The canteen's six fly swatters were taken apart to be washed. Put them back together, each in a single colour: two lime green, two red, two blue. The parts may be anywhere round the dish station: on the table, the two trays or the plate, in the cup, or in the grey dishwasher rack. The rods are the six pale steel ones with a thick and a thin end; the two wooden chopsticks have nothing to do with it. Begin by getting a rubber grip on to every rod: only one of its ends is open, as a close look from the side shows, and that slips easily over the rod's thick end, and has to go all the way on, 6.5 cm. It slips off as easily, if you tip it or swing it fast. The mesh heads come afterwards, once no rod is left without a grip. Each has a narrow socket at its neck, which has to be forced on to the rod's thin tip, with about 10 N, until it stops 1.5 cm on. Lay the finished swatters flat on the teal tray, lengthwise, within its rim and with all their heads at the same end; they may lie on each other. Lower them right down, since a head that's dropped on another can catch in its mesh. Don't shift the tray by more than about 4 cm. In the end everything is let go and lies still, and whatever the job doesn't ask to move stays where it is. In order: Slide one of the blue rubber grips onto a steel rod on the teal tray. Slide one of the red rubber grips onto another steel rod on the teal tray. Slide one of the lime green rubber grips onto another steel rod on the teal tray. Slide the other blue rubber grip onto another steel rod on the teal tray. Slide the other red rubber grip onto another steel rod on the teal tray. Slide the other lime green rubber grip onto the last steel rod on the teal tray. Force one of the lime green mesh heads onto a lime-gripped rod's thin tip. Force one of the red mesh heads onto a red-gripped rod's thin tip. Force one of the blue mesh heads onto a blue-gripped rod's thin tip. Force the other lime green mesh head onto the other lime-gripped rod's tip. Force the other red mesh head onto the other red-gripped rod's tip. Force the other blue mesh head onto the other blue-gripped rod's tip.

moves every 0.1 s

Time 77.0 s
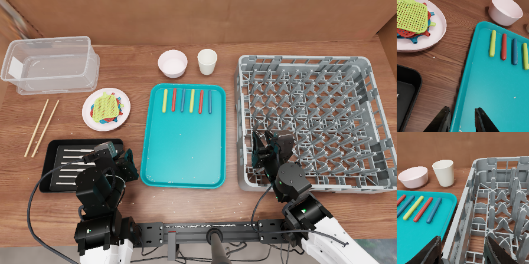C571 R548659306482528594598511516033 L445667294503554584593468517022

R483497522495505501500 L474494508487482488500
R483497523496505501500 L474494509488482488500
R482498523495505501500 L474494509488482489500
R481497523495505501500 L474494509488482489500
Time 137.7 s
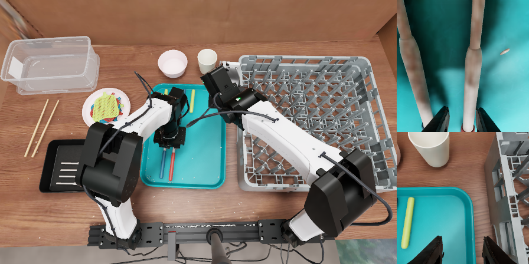C571 R524660342507576565600499491031 L478697304498598479600500493023

L505481513
L505480513
L503482508
L502483505
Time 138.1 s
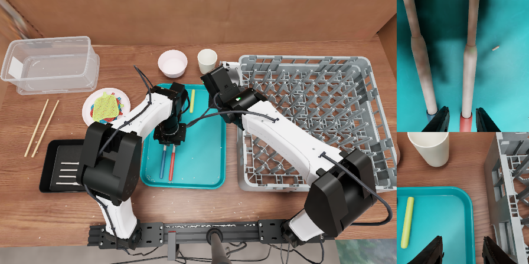C571 R524660342507576565600499491031 L478693305498598478600501493023

L503482506
L503481507503500499500
L503479507504500499500
L503478507504501498500
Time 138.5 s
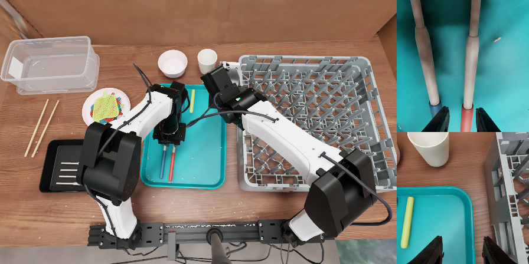C571 R524661342507576565600499491031 L478691305497597476600502493023

L503479507505501498500
L504481508506501498500
L504481509506501498500
L504482508505501498500
L504482508505501498500
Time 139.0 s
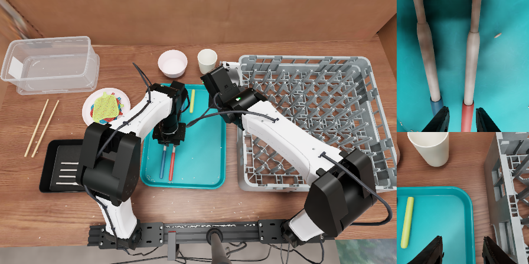C571 R524661342507576565600499491031 L478690305497597476600502493023

L504483509506501498500
L503486508505501498500
L502491504503501499500
L501497501
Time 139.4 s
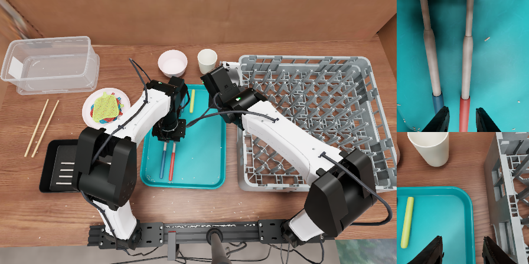C571 R524661342507576565600499491031 L478687307498598481600500493023

hold
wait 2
L492487498500492500500
L484475496500484500500
L486477499501484499500
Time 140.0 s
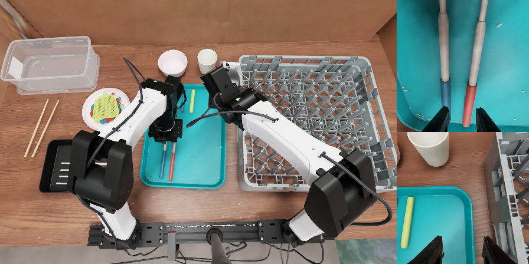C571 R524661342507576565600499491031 L475682305498598479600502500023

L480480501503480499500
L474484496501477500500
R493506502 L464489490499474499500
R487511505 L460495486498473499500
